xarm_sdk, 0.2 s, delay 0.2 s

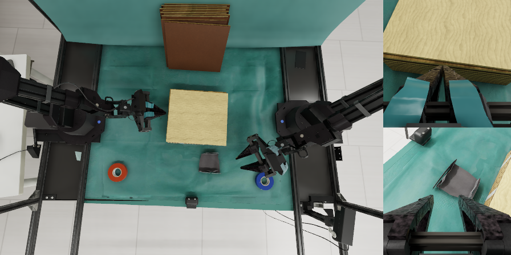R -172 -184 106, -34 80 -50, 88 46 14, 34. L 23 115 77, 8 -85 -52, -100 -9 -1, 0. Camera -162 16 794, 17 -2 -98, 0 -100 2
right.set_servo_cartesian([-172.0, -183.9, 106.5, 163.9, -58.9, 131.7])
right.set_gripper_position(463)
left.set_servo_cartesian([22.5, 114.8, 77.2, -179.3, -58.9, -85.3])
left.set_gripper_position(0)

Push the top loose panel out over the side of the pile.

right.set_servo_cartesian([-113.4, -211.4, 97.4, 121.2, -37.5, 162.7])
right.set_gripper_position(468)
left.set_servo_cartesian([22.4, 115.4, 76.7, -179.2, -58.8, -85.4])
left.set_gripper_position(7)
